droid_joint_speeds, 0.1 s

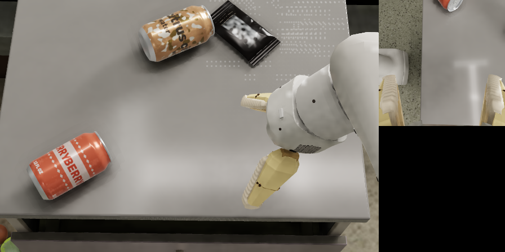R joints -12 16 32 60 16 93 -67, 493 -120 121, 2 51 -86, 100 -3 1, 134. Camera 163 -42 913, 42 0 -91, 0 -100 0

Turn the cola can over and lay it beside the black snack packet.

[0.44, 0.10, -0.51, 0.06, 0.51, -0.09, -0.29, 0.20]
